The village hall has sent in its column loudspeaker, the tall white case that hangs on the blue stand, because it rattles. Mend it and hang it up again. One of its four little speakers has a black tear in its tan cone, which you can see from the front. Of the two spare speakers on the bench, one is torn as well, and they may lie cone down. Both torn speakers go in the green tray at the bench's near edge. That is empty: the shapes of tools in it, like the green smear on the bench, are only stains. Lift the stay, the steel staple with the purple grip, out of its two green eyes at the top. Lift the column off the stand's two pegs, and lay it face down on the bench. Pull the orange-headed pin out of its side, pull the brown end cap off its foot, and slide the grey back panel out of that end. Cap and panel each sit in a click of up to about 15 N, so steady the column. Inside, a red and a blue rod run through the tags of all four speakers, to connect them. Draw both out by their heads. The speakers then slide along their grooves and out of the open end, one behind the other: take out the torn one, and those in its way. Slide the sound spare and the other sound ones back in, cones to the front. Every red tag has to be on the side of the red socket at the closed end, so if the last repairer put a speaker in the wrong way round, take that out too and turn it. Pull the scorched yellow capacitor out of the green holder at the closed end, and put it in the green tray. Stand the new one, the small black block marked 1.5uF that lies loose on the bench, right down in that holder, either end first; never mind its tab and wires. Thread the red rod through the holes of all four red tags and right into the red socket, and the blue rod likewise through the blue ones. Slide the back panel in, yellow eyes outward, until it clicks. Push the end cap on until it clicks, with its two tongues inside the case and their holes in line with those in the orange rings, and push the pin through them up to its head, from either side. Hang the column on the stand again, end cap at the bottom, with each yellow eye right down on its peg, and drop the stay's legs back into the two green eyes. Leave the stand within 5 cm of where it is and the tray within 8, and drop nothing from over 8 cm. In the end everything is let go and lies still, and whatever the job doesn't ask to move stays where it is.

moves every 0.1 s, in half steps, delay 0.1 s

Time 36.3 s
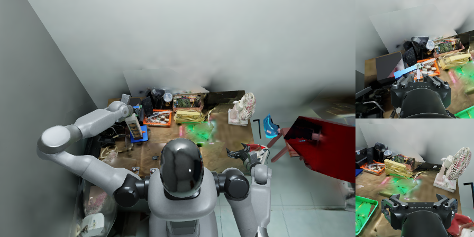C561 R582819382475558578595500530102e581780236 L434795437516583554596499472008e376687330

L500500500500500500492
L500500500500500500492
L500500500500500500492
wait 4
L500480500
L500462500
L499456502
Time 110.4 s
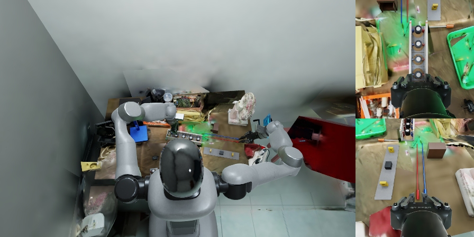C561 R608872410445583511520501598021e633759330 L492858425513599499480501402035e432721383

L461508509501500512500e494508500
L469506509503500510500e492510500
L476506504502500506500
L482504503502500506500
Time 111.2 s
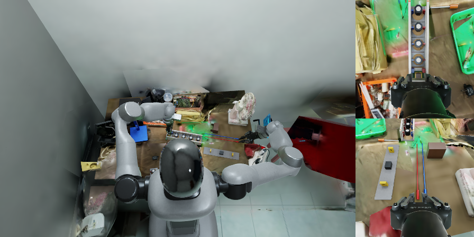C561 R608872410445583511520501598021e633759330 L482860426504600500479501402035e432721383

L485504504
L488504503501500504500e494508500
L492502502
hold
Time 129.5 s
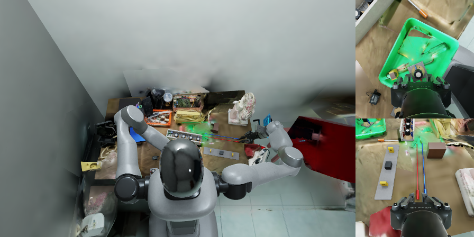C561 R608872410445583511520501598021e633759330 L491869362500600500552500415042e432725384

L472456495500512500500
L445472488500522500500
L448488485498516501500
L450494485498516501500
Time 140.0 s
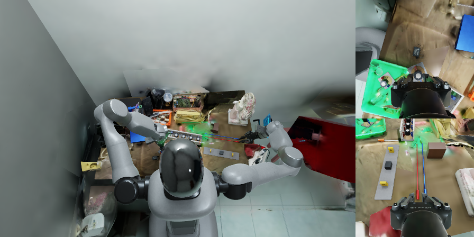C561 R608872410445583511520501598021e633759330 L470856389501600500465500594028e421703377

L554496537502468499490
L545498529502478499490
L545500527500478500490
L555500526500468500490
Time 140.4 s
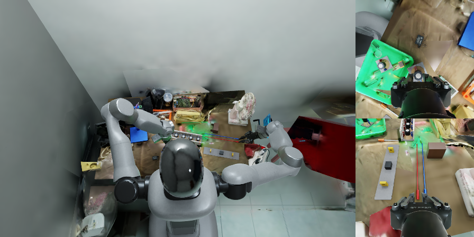C561 R608872410445583511520501598021e633759330 L479856394500600500447500585028e428705379

L546498525502478499490
L546500523502478499490
L558504523500468500490
L549502520502478499490
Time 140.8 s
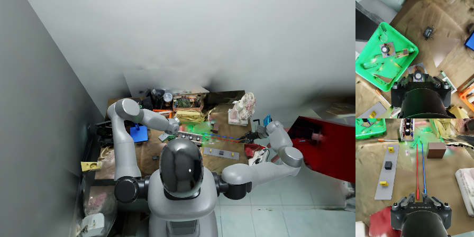C561 R608872410445583511520501598021e633759330 L490856398500600499430500572028e433709381

L547502520502478499490e508536508
L557506518500466500490e511548511
L549504511501478498490
L535514515503484497490
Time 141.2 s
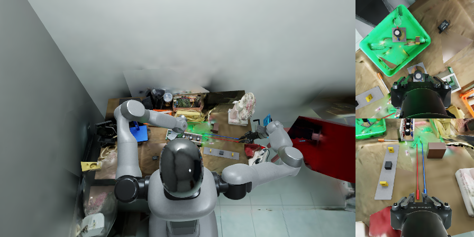C561 R608872410445583511520501598021e633759330 L500857400500600500419500559028e438716383

L534528511500480500490e510552508
L526522505500486500490e500552506
L512524505
L502530506
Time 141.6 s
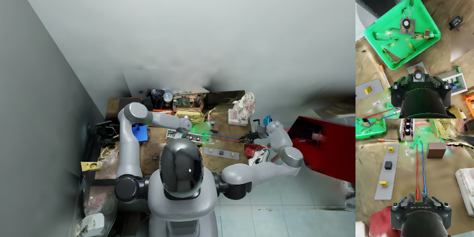C561 R608872410445583511520501598021e633759330 L504861402500600501414500552028e439723384

L501534502
L501524502
L499518504e494526500
L499518502e492526500
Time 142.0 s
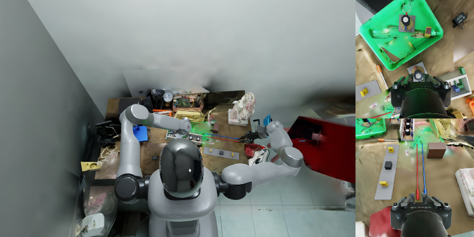C561 R608872410445583511520501598021e633759330 L504867402500600501414500552028e440728385

L500516500
L501514502
L501514504
L501516502
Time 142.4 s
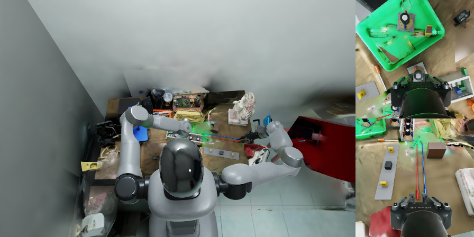C561 R608872410445583511520501598021e633759330 L504870401501600500414500551028e439731385

L499512502
L499506502
hold
hold
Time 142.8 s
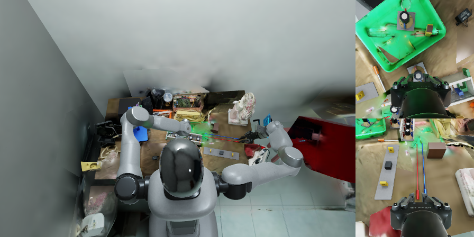C561 R608872410445583511520501598021e633759330 L504871402500600501414500551028e440732385

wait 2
L500500500500500500515
L500500500500502500515
L500500500500500500514
L500500500500500500505
hold
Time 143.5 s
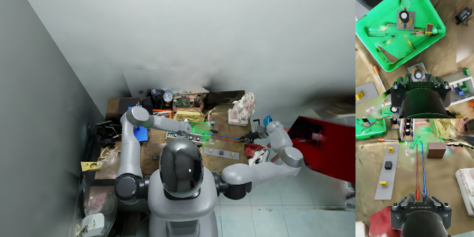C561 R608872410445583511520501598021e633759330 L504871402501600501414500551041e439731385

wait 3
L500474500
L500448500
L481444493504508493500
L464456481508518485500
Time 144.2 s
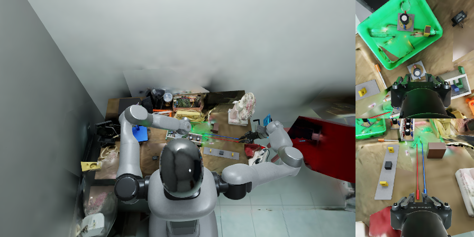C561 R608872410445583511520501598021e633759330 L503863403503600503415501553041e434727383

L443478466510524483500
L439490459511528480500
L432500457511528478500
L434500456511526478500
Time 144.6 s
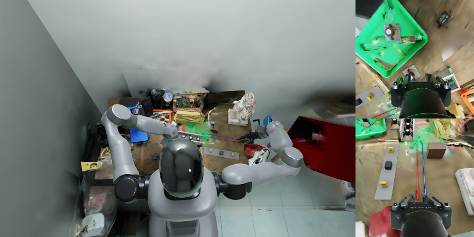C561 R608872410445583511520501598021e633759330 L490860399518598511428506569041e415721378

L434500458513526478500e413478456
L435502460513528478500e420478452
L432504463511528478500
L430506465511526478500
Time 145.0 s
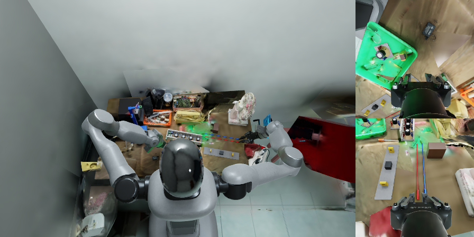C561 R608872410445583511520501598021e633759330 L478861393537592515445508583041e397718368

L429508470513524480500
L431510469513524480500
L430512474515526479500
L430514480514522482500
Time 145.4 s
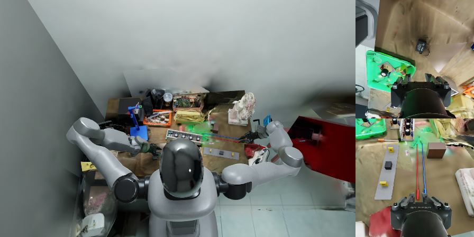C561 R608872410445583511520501598021e633759330 L465862387554583515465506593041e384719358

L451514489507512488500
L461510492506510490500e489510491
L467506493508514490500e491510490
L459512488506512492500
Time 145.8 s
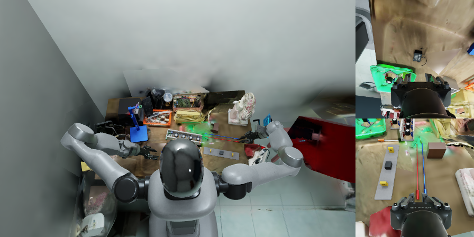C561 R608872410445583511520501598021e633759330 L457863384563576513475504597041e379721354

L469510494506508492500
L478508496505506495500
L482506495503504497500
L484504496503504497500e482514478
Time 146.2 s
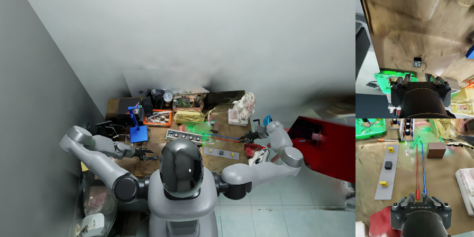C561 R608872410445583511520501598021e633759330 L452865383567573513481501598041e377724351

L484504494501504496500e479518475
L485504498503504495500
L488502501505506495500
L489502499
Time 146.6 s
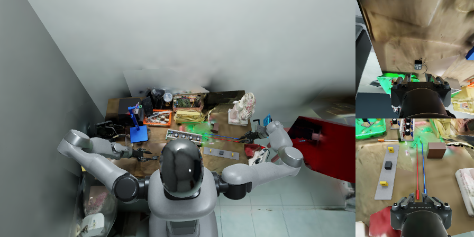C561 R608872410445583511520501598021e633759330 L449866381570571511485500599041e374727348

L494500502e489508484
Le490506486
hold
hold
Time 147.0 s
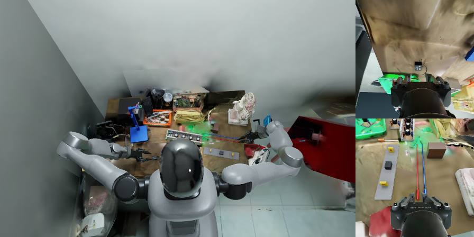C561 R608872410445583511520501598021e633759330 L448866381570570511485500599041e374728347

hold
L507512502500502500500
L514526505500504500500
L514530506
L510526508
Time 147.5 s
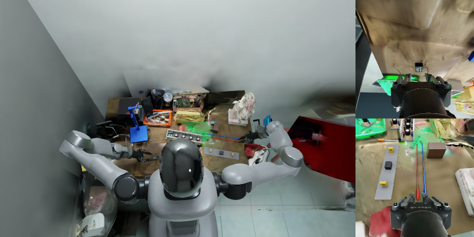C561 R608872410445583511520501598021e633759330 L450869381570570509487500599041e375730349

L507520504500502500500
L505512505
L504512505e500512500
L505512503e499514498
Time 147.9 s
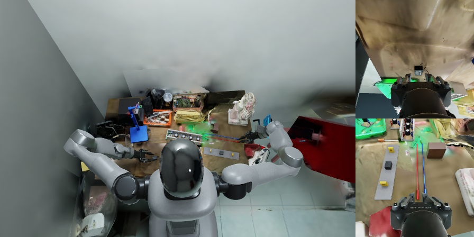C561 R608872410445583511520501598021e633759330 L452873382571570509488500599041e378734352

L504514501
L503514503
L503510503
L501504504
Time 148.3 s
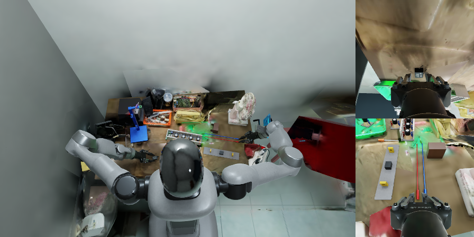C561 R608872410445583511520501598021e633759330 L453875382570571508488500599041e378736353

hold
L501500504500500500460
L501500504500500500460
L501500502500500500470
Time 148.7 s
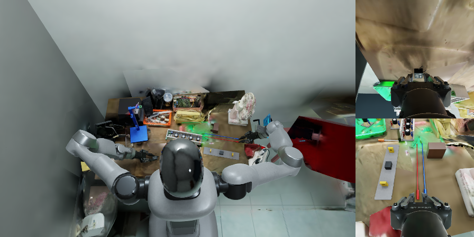C561 R608872410445583511520501598021e633759330 L453875382570571508488500599024e378736353

L500500500500500500477
L500500500500500500477
L500500500500500500477
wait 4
L500482500
L500464500
L501454498
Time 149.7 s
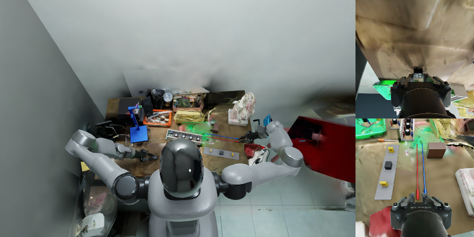C561 R608872410445583511520501598021e633759330 L453872383570571509488499599024e377734352

L502458493
L503476495468468496490
L503492495438436492490
L504498493426428489490
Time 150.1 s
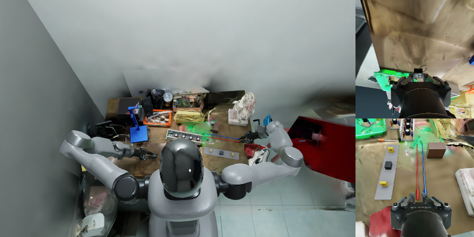C561 R608872410445583511520501598021e633759330 L453867383570571510465522591024e375730349

L505496495426428489490e501496502
L503498497426428489490e504492507
L502500493427430491490
L500500494427428491490
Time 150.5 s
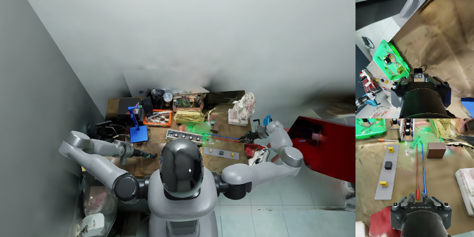C561 R608872410445583511520501598021e633759330 L453867382570571509431563536024e374729348

L503498497429428491490
L503498495426428489490e507494511
L503498495426428489490e514490519
L499502496427430491490
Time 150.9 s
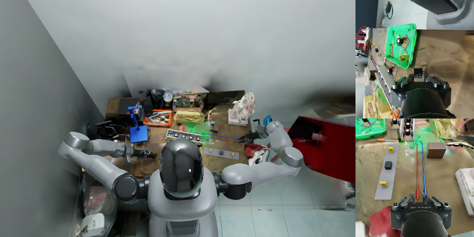C561 R608872410445583511520501598021e633759330 L454866383570570510438568460024e374729347

L496502495427428491490
L499502496427428491490
L501500496427430491490e517488524
L499500496427430491490e519488524
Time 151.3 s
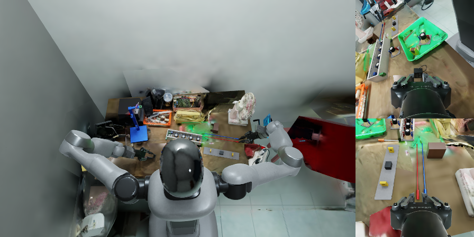C561 R608872410445583511520501598021e633759330 L454867382570570510480533408024e375728350

L497500497425428492490
L493506496455456496490
L493510498485486500490
L495510497
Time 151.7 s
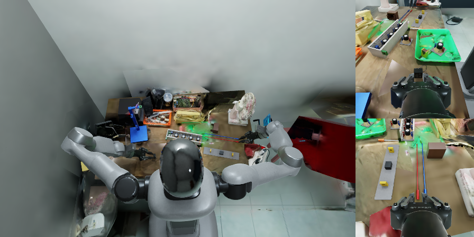C561 R608872410445583511520501598021e633759330 L453867382570571509513501401024e377727352

L498504499
hold
hold
L500508500
L500514500
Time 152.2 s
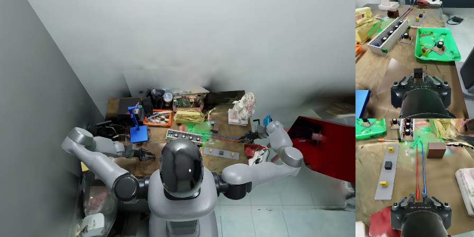C561 R608872410445583511520501598021e633759330 L453868382570571509513500401024e378728352

L500516500
L501514502
L501514502
L501514502
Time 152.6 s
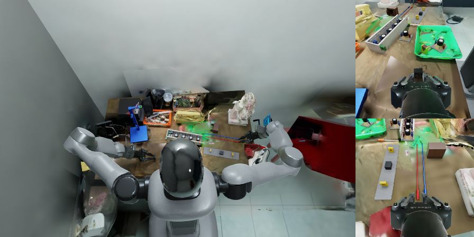C561 R608872410445583511520501598021e633759330 L453871382570571509513500401024e379730354

L501512502501500502490e512504513
L501506502e510498512
hold
hold
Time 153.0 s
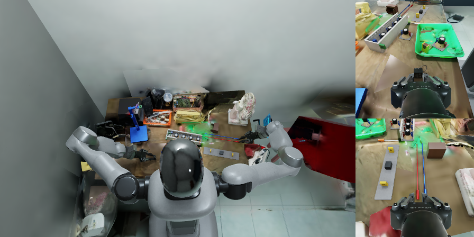C561 R608872410445583511520501598021e633759330 L453873382569572509513501401024e380731355

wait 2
L499500498500500500522
L499500498500500500522
L501500498500500500519
L502498499500500500506
